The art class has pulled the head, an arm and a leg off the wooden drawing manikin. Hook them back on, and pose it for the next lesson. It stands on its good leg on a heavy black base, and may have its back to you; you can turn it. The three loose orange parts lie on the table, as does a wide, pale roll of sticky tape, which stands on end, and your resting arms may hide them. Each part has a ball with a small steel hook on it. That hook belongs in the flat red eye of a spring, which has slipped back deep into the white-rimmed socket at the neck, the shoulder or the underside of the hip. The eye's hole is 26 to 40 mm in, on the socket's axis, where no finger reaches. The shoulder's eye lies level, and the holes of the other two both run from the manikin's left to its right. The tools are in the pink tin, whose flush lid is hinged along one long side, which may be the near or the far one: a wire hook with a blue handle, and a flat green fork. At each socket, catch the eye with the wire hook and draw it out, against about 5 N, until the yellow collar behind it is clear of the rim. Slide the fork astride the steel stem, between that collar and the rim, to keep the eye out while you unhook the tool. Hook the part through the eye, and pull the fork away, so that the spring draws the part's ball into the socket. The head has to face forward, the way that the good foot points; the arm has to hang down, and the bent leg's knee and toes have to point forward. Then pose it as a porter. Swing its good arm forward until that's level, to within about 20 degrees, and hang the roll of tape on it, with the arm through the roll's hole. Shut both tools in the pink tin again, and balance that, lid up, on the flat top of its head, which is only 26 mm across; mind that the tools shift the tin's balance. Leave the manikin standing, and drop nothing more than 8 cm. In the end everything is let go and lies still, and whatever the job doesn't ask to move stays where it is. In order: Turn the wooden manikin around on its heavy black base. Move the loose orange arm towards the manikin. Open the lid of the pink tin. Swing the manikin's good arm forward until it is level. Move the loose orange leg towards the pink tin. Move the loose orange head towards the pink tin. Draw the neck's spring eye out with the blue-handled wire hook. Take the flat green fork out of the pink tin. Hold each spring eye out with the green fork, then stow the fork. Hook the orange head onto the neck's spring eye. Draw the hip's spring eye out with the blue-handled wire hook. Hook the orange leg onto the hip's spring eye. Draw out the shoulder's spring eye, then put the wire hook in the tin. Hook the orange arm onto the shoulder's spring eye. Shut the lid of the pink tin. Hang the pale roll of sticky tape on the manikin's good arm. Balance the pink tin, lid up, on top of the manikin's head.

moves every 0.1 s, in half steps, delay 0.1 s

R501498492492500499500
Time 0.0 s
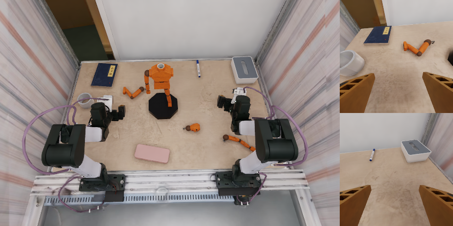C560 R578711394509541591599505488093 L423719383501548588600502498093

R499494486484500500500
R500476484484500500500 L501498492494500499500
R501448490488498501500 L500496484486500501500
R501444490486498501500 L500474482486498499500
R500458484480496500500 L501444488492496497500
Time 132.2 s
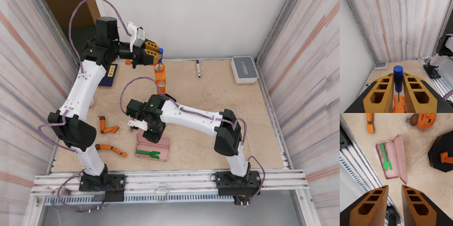C560 R479701331494600503533499594024 L490626380599511502501507400015

R438554472486478495500 L483440484516504483490
R440562474484478494500 L482440482516504483490
R442566474482480494500 L482438482516502483490
R456558480484482494500 L480438480516502485490
R464556480486484495500 L480440482517502486490
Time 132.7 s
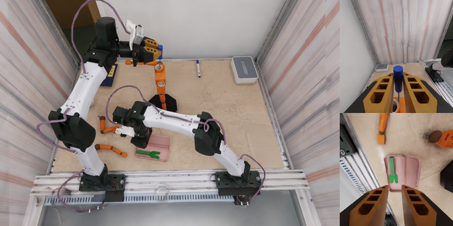C560 R466712328494600496522505597024 L490626384600506503503506400015

R470556481486486495500 L479442486518502484490
R474550483488488495500 L481452488516500483490
R479548486488490495500 L481456492514500485490
R491532485490492495500 L481458490513500487490
R499518486492494495500 L481460490513500489490
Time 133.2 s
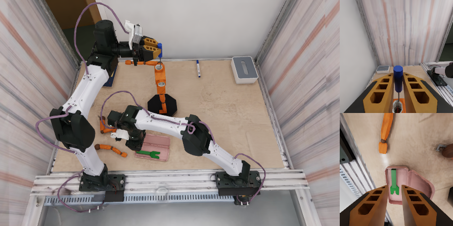C560 R459722327495600491517509598024 L489626387600499505505505400015

R503510486494496495500 L483474490509500493490
R503510488494496495500 L485484490505500494490
R503510488494496495500 L485486490504500496490
R503508488494496495500 L485482490506500497490
R503510488494496495500 L485480490506500497490
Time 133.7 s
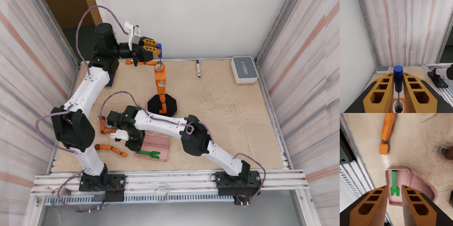C560 R459722327495599490517510598024 L489628388600498506506502400015

R505510490496498496500 L487484491506500497490
R505508492 L487490491504500498490
R502502496 L487490491504500498490
L487486491
L487484491
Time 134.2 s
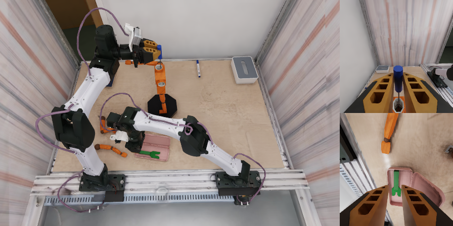C560 R459723326497599489516512598024 L489631389600498506506500400015

L487480491506500499490
L487476491508500497490
L487474491508500497490
L487476491508500497490
L487476491508500497490
L489476489506502499490
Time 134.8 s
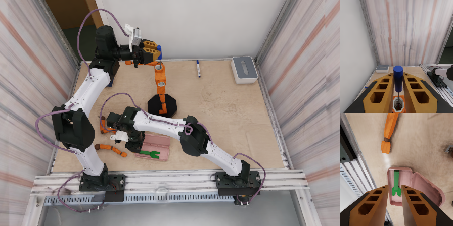C560 R459723326497599488516512598024 L489631389600498506506500400015

L493480487506502499490
L495480485506502499490
L497480488
L497484488
L499490494
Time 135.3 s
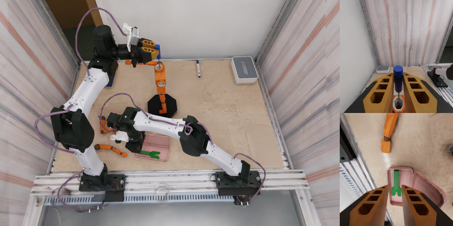C560 R459723326498599488516512598024 L488629388600497506506502400015

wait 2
L500504504
L500504504
L502502504
L502502502
L502502502
L502504504
L502504502
L502502502
R490518503502500504500 L502502502
R483534504503500508500 L500502502
R479532506503500510500 L500502502
